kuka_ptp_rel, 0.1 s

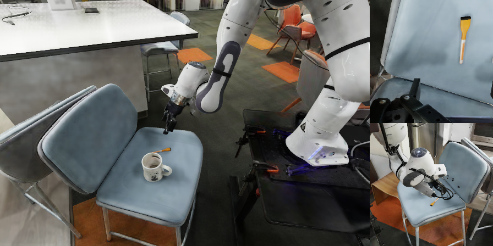R joints -33 43 16 -126 -23 189 -16, 602 -92 142, 40 11 -91, -26 97 0, 88. Camera 468 526 750, 4 -74 -68, -99 -9 4

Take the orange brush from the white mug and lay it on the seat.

PTP_REL {A1 0.47, A2 -0.05, A3 -0.40, A4 -0.10, A5 0.19, A6 0.39, A7 0.15}
